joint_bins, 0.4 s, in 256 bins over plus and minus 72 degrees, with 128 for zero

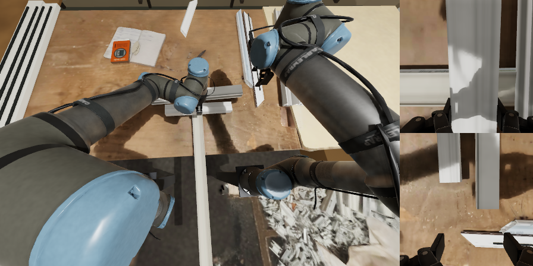R joints -73 -86 -104 -82 89 -73, 472 -300 232, 0 1 -100, 100 0 0, 82. L joints -114 -103 -112 -55 88 -114, 416 -29 58, 0 0 -100, 100 0 0, 57. Camera 70 6 737, 28 -5 -96, -7 -100 3

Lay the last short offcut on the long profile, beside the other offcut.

128 128 128 128 128 128 241 130 127 124 134 124 130 49
